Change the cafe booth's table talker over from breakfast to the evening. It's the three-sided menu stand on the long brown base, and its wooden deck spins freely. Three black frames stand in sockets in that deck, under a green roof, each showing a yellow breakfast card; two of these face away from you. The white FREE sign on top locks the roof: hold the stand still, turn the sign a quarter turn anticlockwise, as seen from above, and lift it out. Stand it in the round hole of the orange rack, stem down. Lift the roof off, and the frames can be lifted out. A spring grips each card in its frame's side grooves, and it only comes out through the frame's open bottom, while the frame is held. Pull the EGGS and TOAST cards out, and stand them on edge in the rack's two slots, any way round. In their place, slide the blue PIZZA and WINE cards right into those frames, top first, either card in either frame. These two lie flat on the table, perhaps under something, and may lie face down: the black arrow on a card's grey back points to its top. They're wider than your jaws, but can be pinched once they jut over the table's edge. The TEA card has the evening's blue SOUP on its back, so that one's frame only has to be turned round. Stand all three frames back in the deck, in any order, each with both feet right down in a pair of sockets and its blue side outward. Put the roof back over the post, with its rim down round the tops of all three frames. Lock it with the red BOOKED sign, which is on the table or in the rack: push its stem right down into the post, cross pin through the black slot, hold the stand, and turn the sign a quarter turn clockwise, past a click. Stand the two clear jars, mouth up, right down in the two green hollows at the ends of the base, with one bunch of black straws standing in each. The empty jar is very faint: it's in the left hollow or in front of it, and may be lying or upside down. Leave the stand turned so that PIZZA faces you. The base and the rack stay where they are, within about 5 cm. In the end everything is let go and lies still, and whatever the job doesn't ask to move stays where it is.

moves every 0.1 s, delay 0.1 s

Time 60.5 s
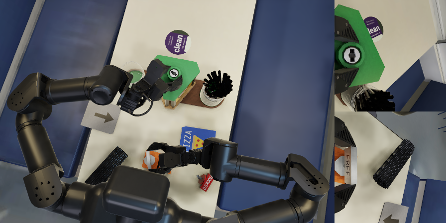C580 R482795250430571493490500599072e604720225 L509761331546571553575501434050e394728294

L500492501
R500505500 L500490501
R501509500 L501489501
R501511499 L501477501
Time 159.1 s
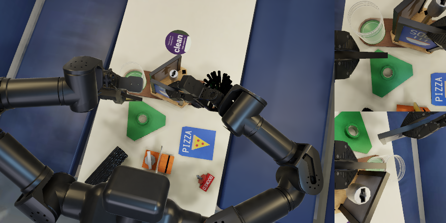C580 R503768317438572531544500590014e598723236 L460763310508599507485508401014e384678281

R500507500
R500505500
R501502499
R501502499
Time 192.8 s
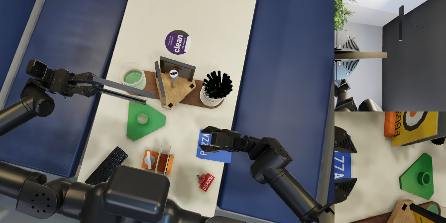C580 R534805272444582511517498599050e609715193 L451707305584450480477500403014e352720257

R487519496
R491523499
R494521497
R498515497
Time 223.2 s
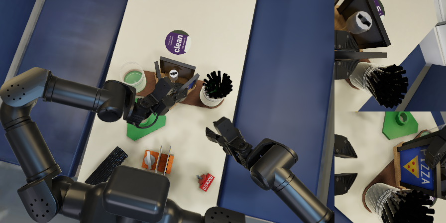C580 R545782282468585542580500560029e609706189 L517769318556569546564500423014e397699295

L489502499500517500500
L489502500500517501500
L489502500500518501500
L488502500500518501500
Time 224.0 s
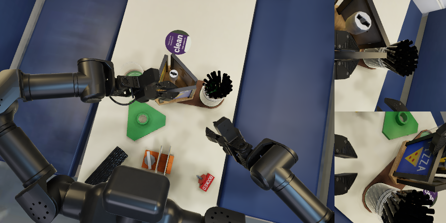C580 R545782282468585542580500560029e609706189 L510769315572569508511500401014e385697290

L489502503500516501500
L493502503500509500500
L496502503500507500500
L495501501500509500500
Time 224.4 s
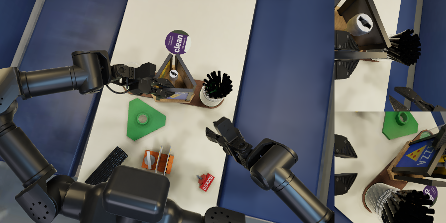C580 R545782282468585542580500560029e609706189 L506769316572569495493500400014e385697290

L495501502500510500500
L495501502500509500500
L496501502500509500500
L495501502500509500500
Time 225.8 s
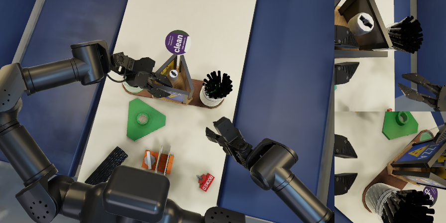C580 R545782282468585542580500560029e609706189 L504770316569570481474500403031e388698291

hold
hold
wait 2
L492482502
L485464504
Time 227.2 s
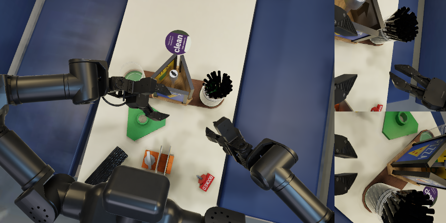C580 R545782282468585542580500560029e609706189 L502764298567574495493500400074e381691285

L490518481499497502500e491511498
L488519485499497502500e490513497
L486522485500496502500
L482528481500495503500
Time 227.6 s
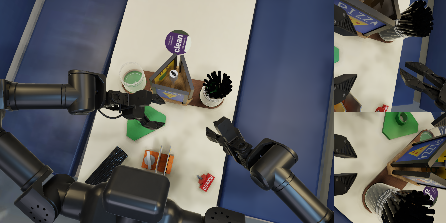C580 R545782282468585542580500560029e609706189 L497773292565576499500499400074e376695283

L487520485500497502500
L485519488499497502500
L481524492500495502500
L477530490499494503500
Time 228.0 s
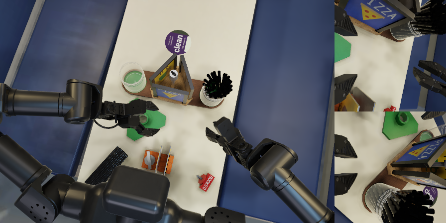C580 R545782282468585542580500560029e609706189 L490781289562578504506500400074e371700281

L485519491499497502500
L483517497499497502500
L477521504500495502500
L474525505499495502500
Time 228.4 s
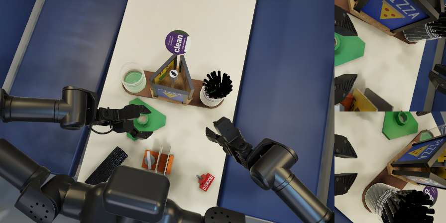C580 R545782282468585542580500560029e609706189 L482790288560580507512500401074e366705277

L483516502499497501500
L486512503499497501500
L486511506500497501500
L486511506
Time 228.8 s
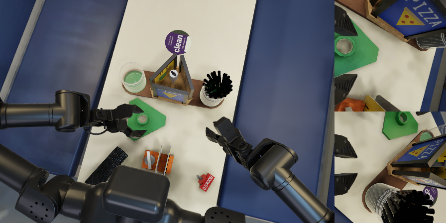C580 R545782282468585542580500560029e609706189 L477795290559580509516500401074e362709273

L489509505500498501500
L491507504
L492506503500499501500
L493505503500499501500
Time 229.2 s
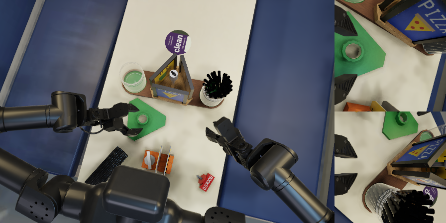C580 R545782282468585542580500560029e609706189 L473798292558581511518500402074e359711270

L494505503500499501500
L494505503499499501500
L494505503499498501500
L496503502
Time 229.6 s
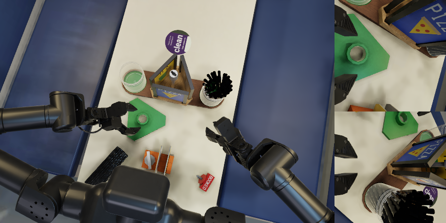C580 R545782282468585542580500560029e609706189 L470800293557582511520500402074e358712269

L498502500
hold
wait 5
L505507502
L509512503
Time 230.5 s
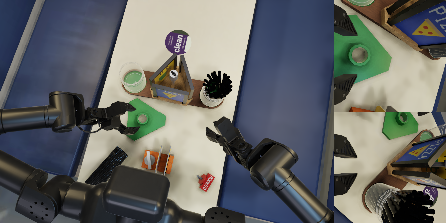C580 R545782282468585542580500560029e609706189 L470802294556582512521500402074e359712269

L508514502500501500500
L504509500
L504507501
L505506502
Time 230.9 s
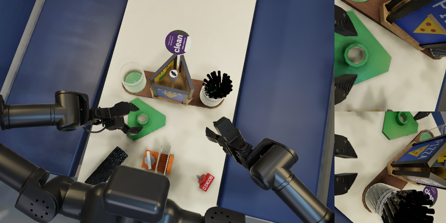C580 R545782282468585542580500560029e609706189 L472805294556582512520500402074e362712273

L505507502
L505506502
L505506502
L505506502
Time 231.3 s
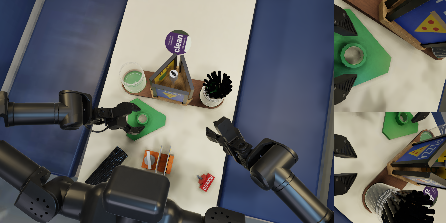C580 R545782282468585542580500560029e609706189 L474808295556582511520500402074e364712276

L504504502
L503501502501500500460
L502499502501500500460
L502499500500501500464
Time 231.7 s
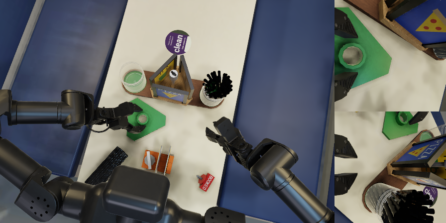C580 R545782282468585542580500560029e609706189 L475810295556582512520500402051e366713277

L502499500500501500479
L502499500500500500479
L501499501500500499479
hold
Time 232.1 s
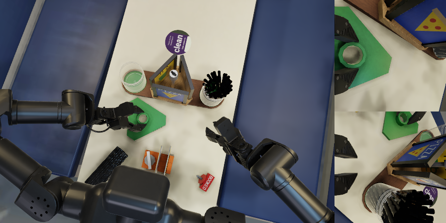C580 R545782282468585542580500560029e609706189 L475810295556582512520500402051e366713278

hold
hold
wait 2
L501485499
L500470497
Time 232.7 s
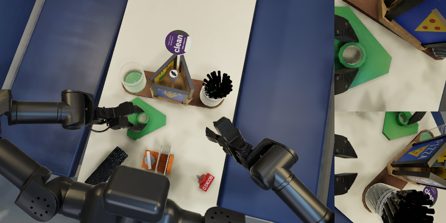C580 R545782282468585542580500560029e609706189 L475809295556582511520499402051e365711277

L504453499501503500490
L505445500501504499490
L506440503502504499490
L505440503502505499490
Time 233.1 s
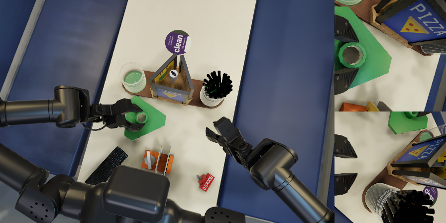C580 R545782282468585542580500560029e609706189 L475790294556582508517498401051e362705273

L505439503503505499490
L504440503503504499490
L506441504502506500490
L507441507502506500490
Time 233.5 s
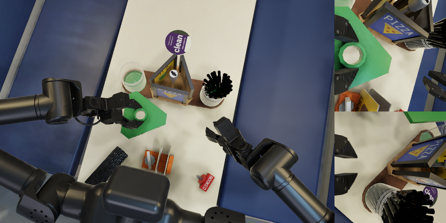C580 R545782282468585542580500560029e609706189 L476770293557582504510498401051e362698271

L514446518503510499490e516476509
L520453525502514499490
L523470529501514500490
L524483529501514500490
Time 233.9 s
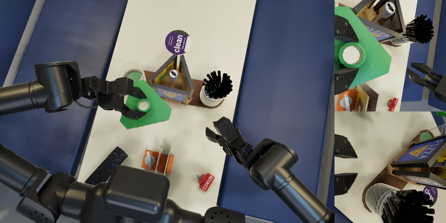C580 R545782282468585542580500560029e609706189 L484749301557582495490500400051e371688276

L520492523500511500490
L520494524500511499490
L522494527500513499490
L519496524500511500490
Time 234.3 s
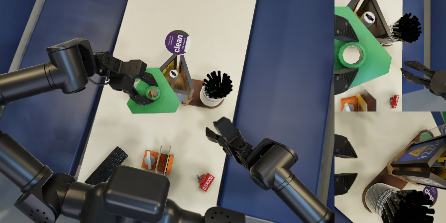C580 R545782282468585542580500560029e609706189 L491746309556582485474501403051e381684283

L519498525500511500490
L522498527499513500490
L520499525499510500490
L516503522500506500490
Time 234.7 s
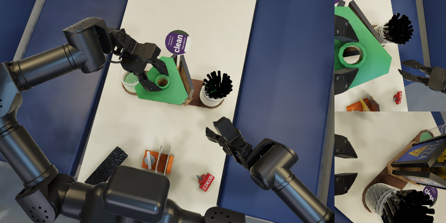C580 R545782282468585542580500560029e609706189 L500745320551582474455500411051e396685291

L514505518500504500490
L513506514500503500490
L509504510
L507504508
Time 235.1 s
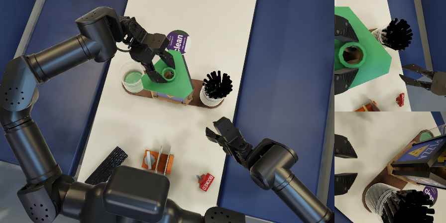C580 R545782282468585542580500560029e609706189 L504747325550582472451500413051e405687294

L506504506
L506504504
L505504504
L505504504
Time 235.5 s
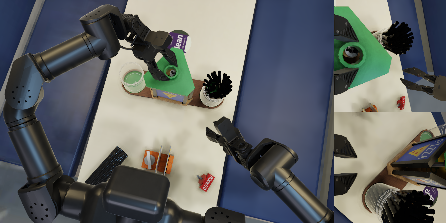C580 R545782282468585542580500560029e609706189 L506749328550582472451500413051e408689295

L505504504
L505503504
L503501502
hold
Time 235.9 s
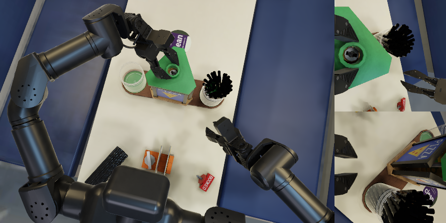C580 R545782282468585542580500560029e609706189 L507751330550582472451500413051e410690296

hold
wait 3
L503502499
L504504499
L504507500
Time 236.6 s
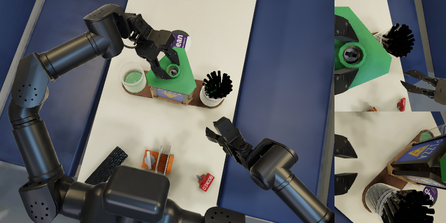C580 R545782282468585542580500560029e609706189 L508752329550582472451500413051e410690296

L502508500
L501509500
L500509500
L499508500
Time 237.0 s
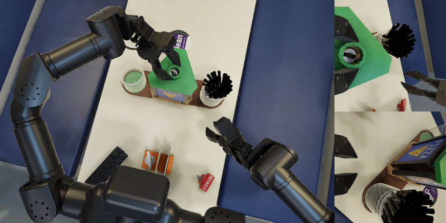C580 R545782282468585542580500560029e609706189 L509754329550582472451500413051e411692297

L499508500
L500509500
L500509500
L500507499
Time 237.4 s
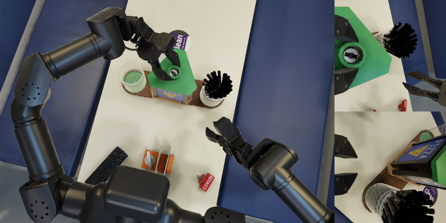C580 R545782282468585542580500560029e609706189 L509756330550582472451500413051e411692297

L500502499
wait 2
L500504500
L500506500
L500507499
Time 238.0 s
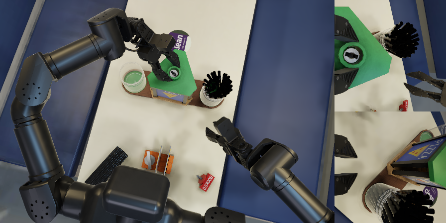C580 R545782282468585542580500560029e609706189 L509758329550582472451500413051e411693297

L500507499
L500507500
L500507500
L500505500
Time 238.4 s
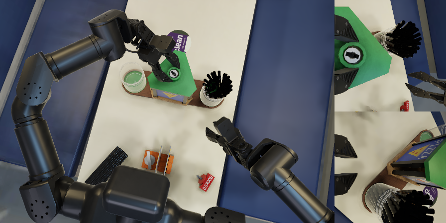C580 R545782282468585542580500560029e609706189 L509761329550582472451500413051e411694297

L500502500
hold
hold
R500508499503495506540 L500501500500500500519
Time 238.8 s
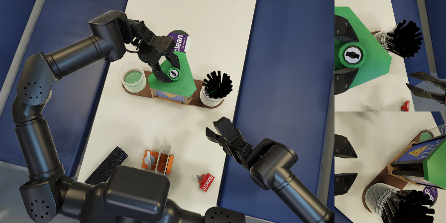C580 R545782282468585542580500560029e609705188 L509761329550582472451500413051e411695298

R500516499506491511540 L500501500500500500519
R505525491504491511540 L494487503500500499516
R504526491503491512538 L488474506500500499507
R504519493502495508526 L490476507
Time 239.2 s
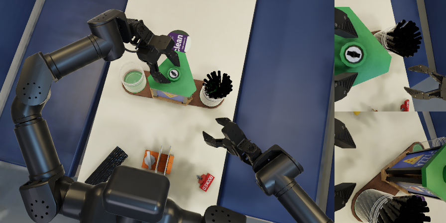C580 R543787282448573544569506572078e607701182 L506757330550582471451500413068e408693297

R506519491503495508516 L491482503501492498460
R503517489506491511506 L487485499500486496460
R509523479505491512500 L486489496500484494460
R508522473506491513500 L490497493500484494460
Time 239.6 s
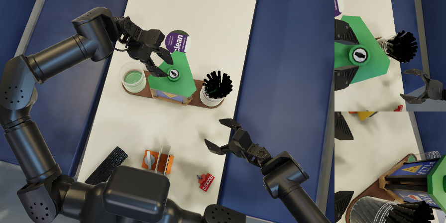C580 R544792278433560543559508580094e607703181 L502751332559578482467503406030e398691293

R510519467506492511500 L491502491499486495469
R511517463506493509500 L492500491500488495482
R509512469504495507500 L494500494500490496500
R507512468503497505500 L494500494500491497500
